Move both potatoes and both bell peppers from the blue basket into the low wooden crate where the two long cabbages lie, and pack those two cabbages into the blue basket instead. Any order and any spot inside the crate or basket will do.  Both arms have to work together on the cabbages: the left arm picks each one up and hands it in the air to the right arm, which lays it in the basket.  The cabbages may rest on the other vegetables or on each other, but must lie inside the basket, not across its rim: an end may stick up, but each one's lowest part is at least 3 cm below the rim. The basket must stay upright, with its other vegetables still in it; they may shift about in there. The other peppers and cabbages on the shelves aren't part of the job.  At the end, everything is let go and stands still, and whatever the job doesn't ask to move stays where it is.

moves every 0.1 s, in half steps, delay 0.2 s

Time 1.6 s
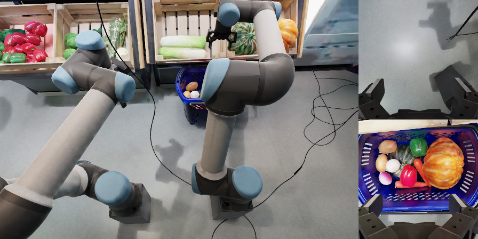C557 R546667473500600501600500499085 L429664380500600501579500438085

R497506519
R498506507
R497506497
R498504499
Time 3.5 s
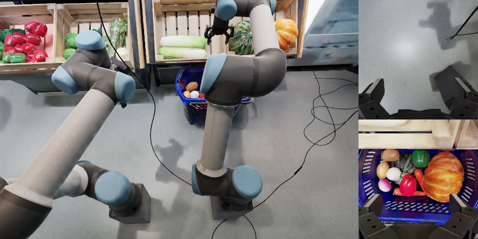C557 R545670480501600501600499506085 L430664380500600501579500438085

R489604491522480482500
R489612491523478479500
R489618489523476479500
R489618491523476477500
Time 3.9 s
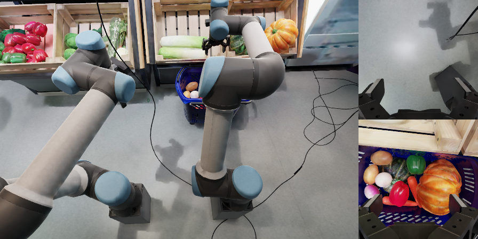C557 R544688479511599513598487517085 L430664380500600501579500438085

R489618491523476479500
R487622491523476477500
R495622497518478483500
R501622502516482483500
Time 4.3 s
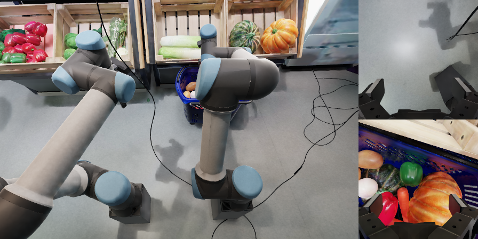C557 R542710478521593530591471528085 L430664380500600501579500438085

R509616512509488489500
R515610517506492492500
R521602523
R525598524
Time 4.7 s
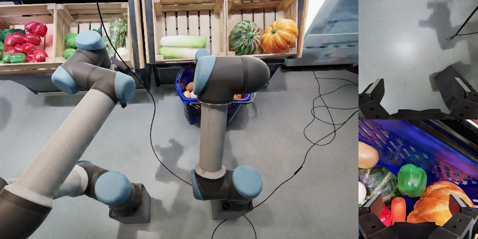C557 R543734480525588540586461534085 L430664380500600501579500438085

R520574521
R515552517
R506522509
R505508503
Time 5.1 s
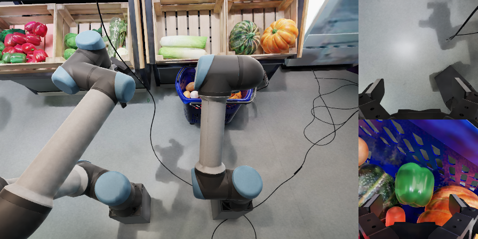C557 R546747483525588540585460534085 L430664380500600501579500438085

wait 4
R500504506
R501512510
R501518512
R501518512
